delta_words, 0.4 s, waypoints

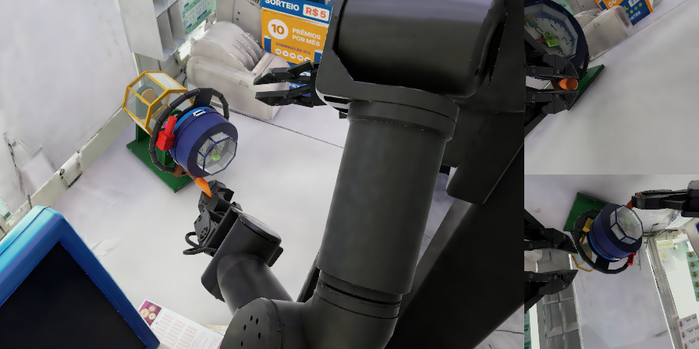R -2 626 769, -99 15 7, -13 -96 23, 28. L -113 781 601, -23 48 84, -56 64 -52, 21. Camera 847, 0 77 64, 100 0 0

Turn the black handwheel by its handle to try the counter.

R right 0 tipaway 0 close 1 L left 28 up 49 near 28 tipaway 0 close 11
